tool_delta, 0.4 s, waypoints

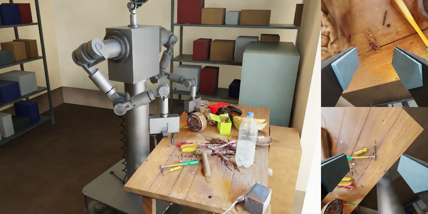R 17 695 1359, 0 100 0, -98 0 -18, 82. L 240 829 2039, 0 100 0, -66 0 -75, 52. Base. Camera 879, 0 34 94, 100 0 0

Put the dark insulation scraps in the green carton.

L505500535500501505491
